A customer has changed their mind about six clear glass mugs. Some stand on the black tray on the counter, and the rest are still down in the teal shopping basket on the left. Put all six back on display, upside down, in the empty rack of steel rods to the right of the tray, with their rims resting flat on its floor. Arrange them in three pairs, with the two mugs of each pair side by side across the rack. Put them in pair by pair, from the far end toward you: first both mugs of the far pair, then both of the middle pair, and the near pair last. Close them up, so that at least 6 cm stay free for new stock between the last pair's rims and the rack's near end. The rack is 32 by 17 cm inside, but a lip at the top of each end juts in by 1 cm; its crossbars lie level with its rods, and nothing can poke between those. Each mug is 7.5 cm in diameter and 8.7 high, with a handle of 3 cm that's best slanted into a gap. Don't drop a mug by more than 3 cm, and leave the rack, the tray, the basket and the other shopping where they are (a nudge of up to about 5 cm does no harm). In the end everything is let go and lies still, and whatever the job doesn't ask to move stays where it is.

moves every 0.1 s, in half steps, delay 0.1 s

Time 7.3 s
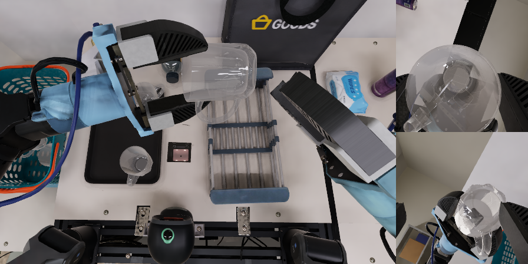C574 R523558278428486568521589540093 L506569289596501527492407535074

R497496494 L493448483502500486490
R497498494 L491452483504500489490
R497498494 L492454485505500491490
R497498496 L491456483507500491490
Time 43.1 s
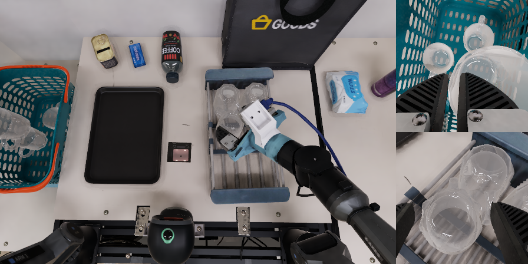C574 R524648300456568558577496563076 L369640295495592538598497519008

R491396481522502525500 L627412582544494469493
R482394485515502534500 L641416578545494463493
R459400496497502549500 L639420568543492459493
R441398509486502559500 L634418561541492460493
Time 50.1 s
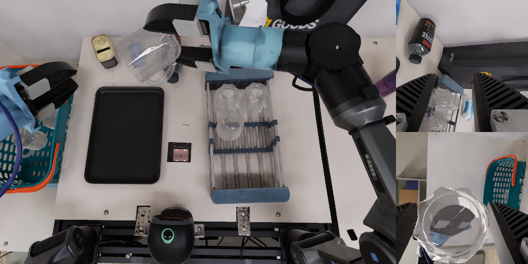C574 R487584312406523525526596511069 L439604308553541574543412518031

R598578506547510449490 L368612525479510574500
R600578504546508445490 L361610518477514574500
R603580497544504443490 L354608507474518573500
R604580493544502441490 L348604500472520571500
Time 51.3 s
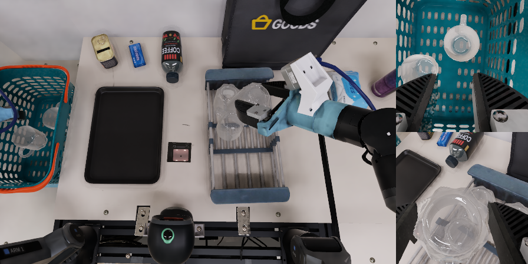C574 R532620302444567550577520561069 L372653303500596529600499505031

R558542483513494464490 L444628492496504511500
R541528490508496475490 L462622487497500507500
R526514500504500485490 L475586492
R519508503503502492490 L481556495
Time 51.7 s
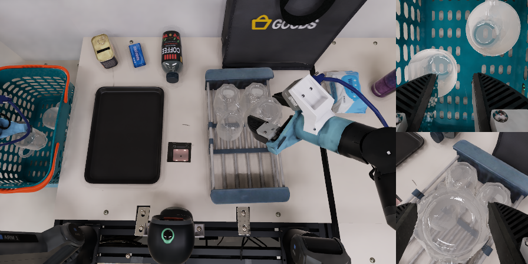C574 R539626298453572551575502566069 L364673301496597525600504501031

R517506506501502494490 L488528500
R515506506 L490514501
R515506506 L492510501
R513506504 L494510499
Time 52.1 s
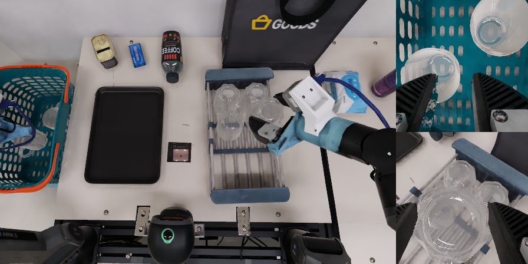C574 R540626298454572551575501566069 L363677301495597526600505501031

R511506504 L494510499
R509504505 L494510499
R505502503 L496508499
L498506498
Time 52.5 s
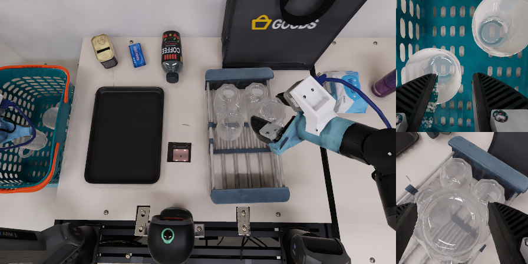C574 R541626298456573552576499565069 L362678301494596526600506501031

hold
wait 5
R498506500 L500506500
R498512502 L500512502
R494530503498502498490 L500528502
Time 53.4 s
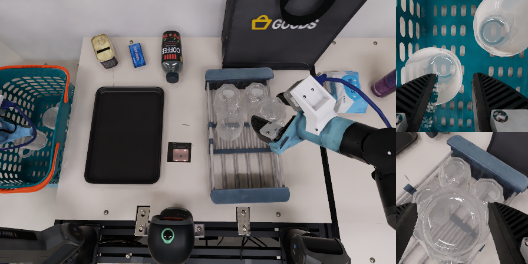C574 R541627299457573552576498565069 L362679300494597525600506502031

R490548503 L501542504
R490568501 L501550504
R492580501498500498490 L501552504
R494582499 L498546502
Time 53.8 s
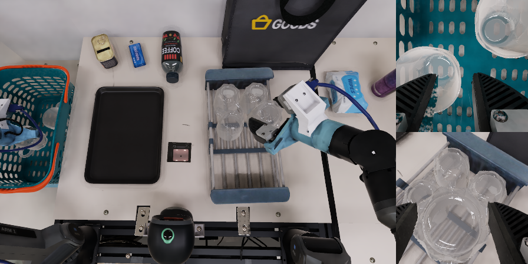C574 R541635299458574552577499564069 L362686300494597525600505503031

R494578499 L498542502
R496566501 L498528502
R496556503 L500518502
R497542507 L500508502500500502468
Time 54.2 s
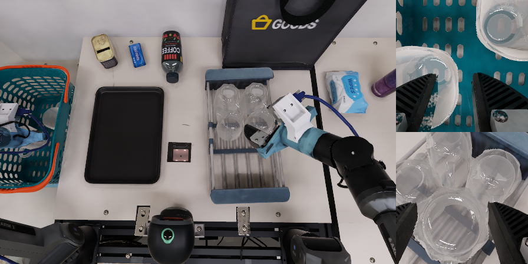C574 R541648299459575552577498564069 L362692300494597525600505503031

R499534508 L500502502500500502468
R499524506 L500500502500502500483
R496520503 L500500500500502500493
R495514497 L500496500500502500493
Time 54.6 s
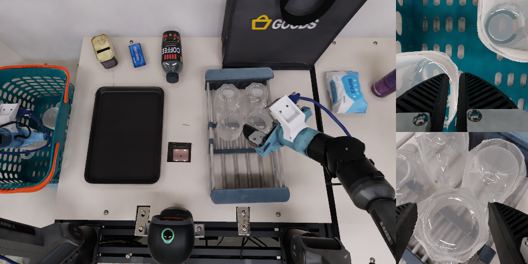C574 R542653302459575553577497564069 L362693300494596526600506503007

R497512494 L502490502500500500493
R497510492 L503466504
R497510490 L503442504
R499508490494500503514 L505406507502502500493
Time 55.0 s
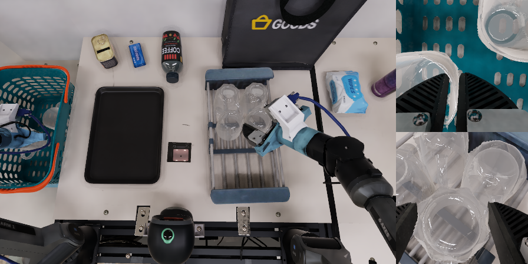C574 R541653302459574553576496564069 L363692300494597525600505504007

R497506490494500503507 L502374516505504503494
R497504490494500503505 L498342525509504507494
R501504494 L500324526510502511494
R501498492498500500500 L507318523512500510494
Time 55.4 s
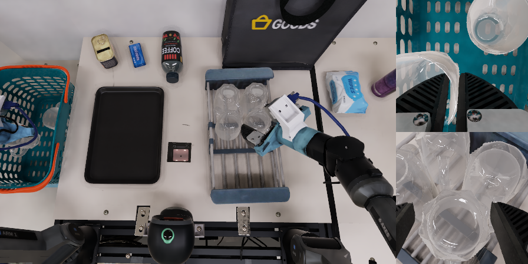C574 R541653302458574553577497564076 L364676300496597525600503503007

R503494492502500500500 L513318518512500510494
R506472489510500499500 L529326518515498508494
R506454487518500497500 L543330520517498506494
R506424485528502498500 L572362534523496493494
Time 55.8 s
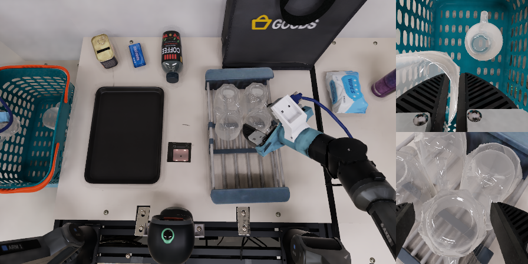C574 R542650302459572556578495563075 L367650303493595530600506504007

R506408483534504499500 L594392547526494482494
R496398486532506509500 L624418563531492465494
R487398492525508519500 L651430575533492453494
R466410505506508538500 L661430575533492447494
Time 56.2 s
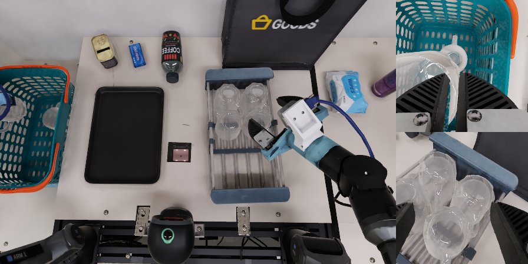C574 R543636301461561569580485558075 L382637310504592540599493508007

R448416516493506552500 L664432567530492445494
R434422522481504563500 L666426556525490440494
R427432525471502567500 L669418550525488436494
R419436524464498572506 L664410543520488432494
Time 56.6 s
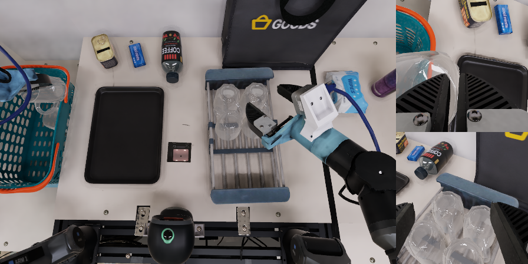C574 R538623305452551571585508552075 L409631320529581551591461511007

R415434525460496573506 L659404533518490433494
R416434522458494571508 L655398522514492429494
R420434518458494569505 L653392512509492426494
R421436514455492565506 L646388501503492427494
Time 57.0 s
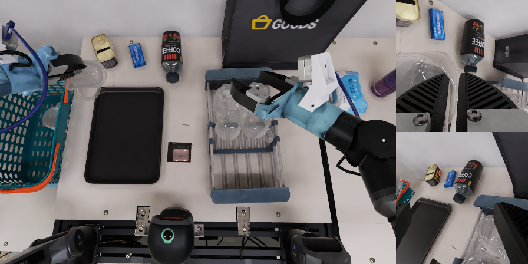C574 R526613311435542563574551543083 L435621325553563557569429514007

R423436511455490565500 L637386494501494427494
R423438509452486562506 L627384485497496428494
R424436507452484560505 L620382478493498424494
R426438503450482558500 L609384472489500427494
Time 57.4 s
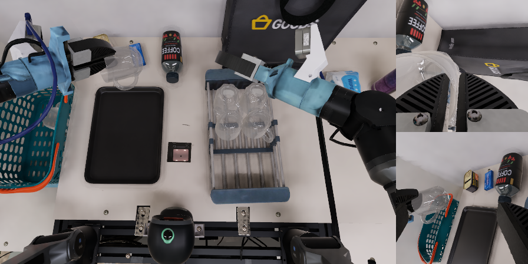C574 R516603315421531553550583527090 L458608325571541557537409520007

R429438500450480556500 L598386467488500429494
R437444497453480549500 L580394468487502437494
R442450492458480543500 L568400468488504443494
R456462488470484529500 L547418473494504458494
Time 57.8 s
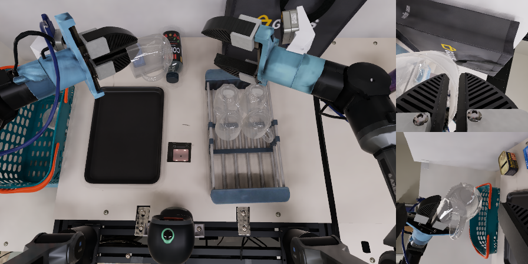C574 R506594318411518541521598504091 L473597322580521556503405530007

R468474487479486519500 L531434477498502470494
R480484487489490510500 L517448481502502484494
R484490486497490507500 L510456484504502489494
R486494486501492504500 L508460485507502493494
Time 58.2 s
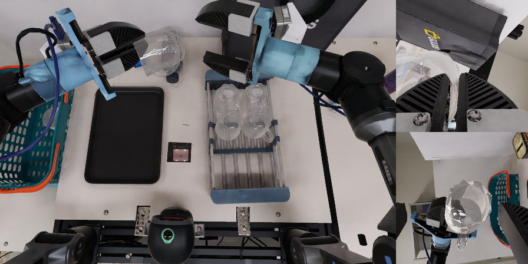C574 R503591318408513537511599493091 L477592320582513556491407535007

R488494486502492502500 L508460485509504493494
R488494486502492502500 L508460485509504493494
R487496484502492500500 L508458485509504493494
R490496487502494500500 L508464485507504495494
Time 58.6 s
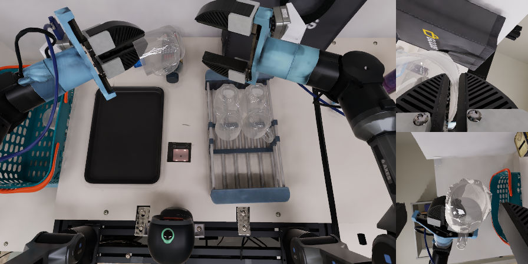C574 R503591318407512535510599492091 L477591320582512556490407535007

R493496493 L508474487506504497494
R497498496 L507482491
L504490497
L500496500
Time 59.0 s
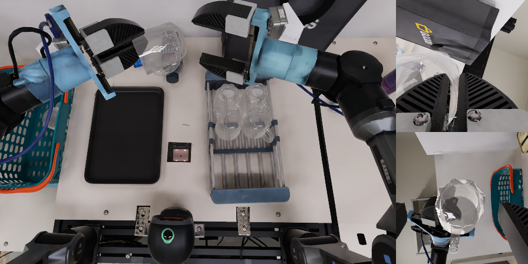C574 R502590317407512534510599493091 L478587319583509555489406532007

hold
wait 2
R492502503494498499500
R485504506490496498500
R462510516475494496500
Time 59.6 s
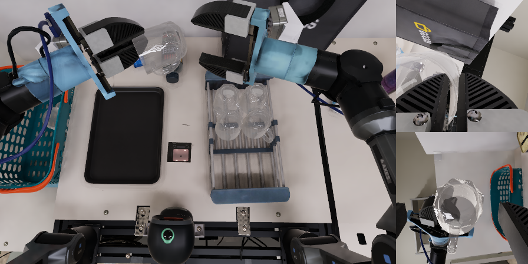C574 R501590317406512533510599493091 L478587319583509555489406533007

R445520522463492495500
R442522517465496495500
R449520512473500496500
R467514509486504498500
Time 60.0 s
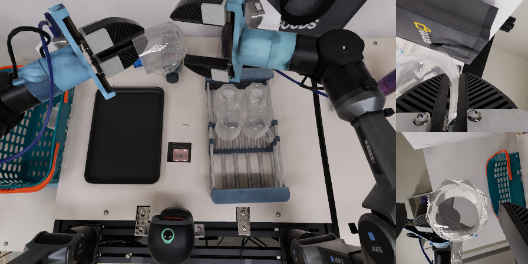C574 R491592318405520524514596477091 L478587319583509555489406533007

R481508507492504499500
R493506509496504499460
R499504510496506501460
R502504512498506500460
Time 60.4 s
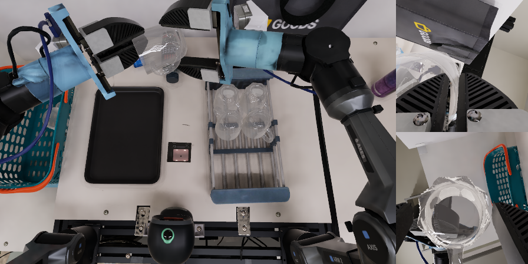C574 R488592317405521523515596475068 L478587319583509555488406533007

R502504512498506500460
R501504510498504500460
R501504510498504500460
R501502508 L500502500500500500526
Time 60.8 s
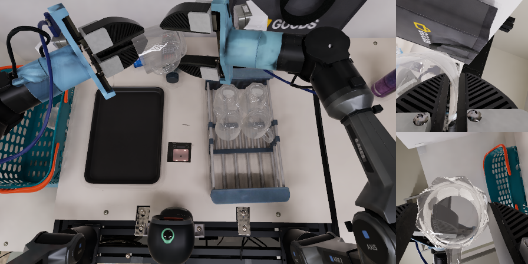C574 R488592318405521523515596475068 L478587319583509555488406533007

R501502508 L500500500500500500526
R501502508 L500502500500500500519
R502496502 L500508502
R502494498 L500508502
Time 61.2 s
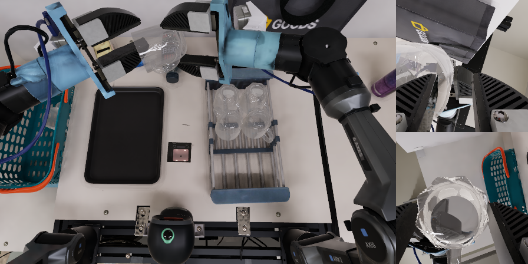C574 R488593319406522525515595474068 L478586319583508555487406532032

R502494498 L500508502
R502494498 L500506502
R502494500 L494506499
R504494499 L488508498
R508496501 L471512492501500504500
R512496502 L456516488501500508500
R516502498501498496490 L435538495503498522500
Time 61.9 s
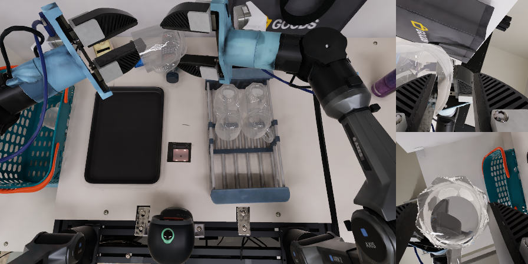C574 R489593319406522525515595473068 L476586318583507555487406532032

R519506491505496491490 L422560505505496534500
R514520470509492480490 L412588521505496550500
R511530450514490474490 L408602532507496560500
R510540428521486463490 L391618542506496570500
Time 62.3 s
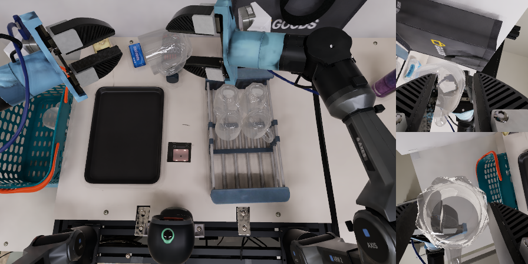C574 R491596318407527525521595475068 L463593319580520557504404528032

R508548416526482456490 L377626544505498574500
R511554411529480451490 L368624536501500575500
R517556413533480451490 L363620528498502571500
R527556423535482450490 L353614518494504570500
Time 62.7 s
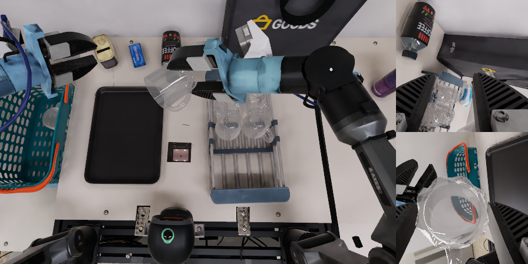C574 R493605304413546520544589489068 L444611325566547559540412525032

R534554430537482450490 L344612509492506570500
R543550435541480449490 L340606497488508569500
R551550438543480449490 L341600489487508565500
R555544447545478451490 L337594478483510563500
